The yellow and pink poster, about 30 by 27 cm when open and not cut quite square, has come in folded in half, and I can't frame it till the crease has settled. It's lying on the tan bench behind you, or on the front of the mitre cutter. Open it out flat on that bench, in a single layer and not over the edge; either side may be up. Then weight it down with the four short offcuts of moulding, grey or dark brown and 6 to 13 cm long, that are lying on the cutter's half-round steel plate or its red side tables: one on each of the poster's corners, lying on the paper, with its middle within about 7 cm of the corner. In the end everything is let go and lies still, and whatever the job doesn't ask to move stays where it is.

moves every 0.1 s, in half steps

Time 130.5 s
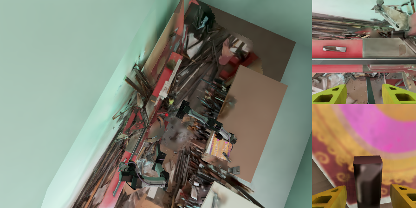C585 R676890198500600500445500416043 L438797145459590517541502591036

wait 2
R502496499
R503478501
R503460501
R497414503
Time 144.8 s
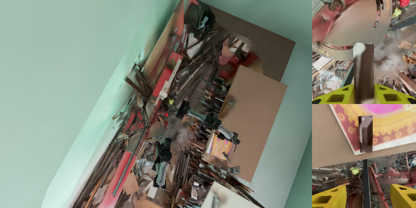C585 R670865202500600500446500416044 L512816191487595527593503536019

L568518471493544494490
L548516480493530494490
L530518488493518494490
L522516494494512496490
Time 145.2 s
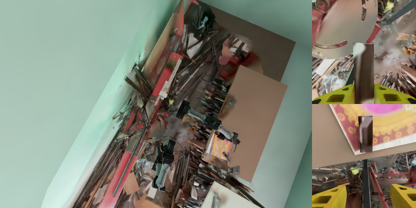C585 R670865202500600500446500416044 L518816188490595528597503523019

L516516497494508496490
L516514497494508496490
L514514498494506496490
L514514498494506496490
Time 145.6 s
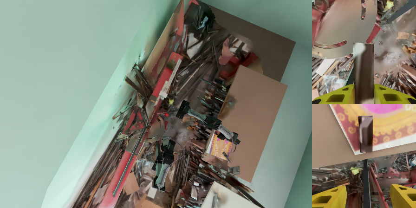C585 R670865202500600500446500416044 L518816188491596528598503522019

L514514498494506496490
L511512499494504496490
L507508501
L503506503
